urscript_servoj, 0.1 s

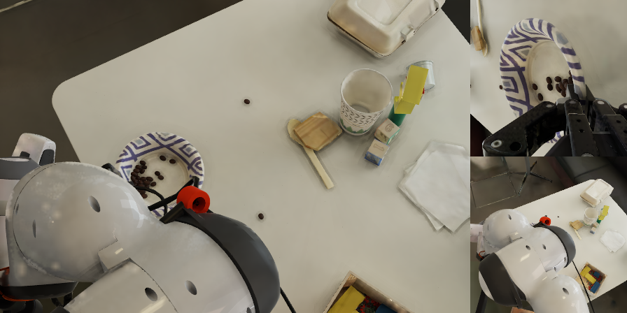R joints 30 40 21 -106 -63 110 57, 490 325 59, 40 -59 -70, -37 60 -71, 9. Camera 121 81 1131, 39 6 -92, 16 -99 0
servoj([0.5305, 0.6919, 0.3644, -1.8445, -1.0966, 1.9158, 0.9873])
rq_move(228)

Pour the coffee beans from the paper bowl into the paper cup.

servoj([0.3866, 0.4506, 0.4037, -2.0056, -0.9938, 2.0223, 0.8616])
rq_move(227)
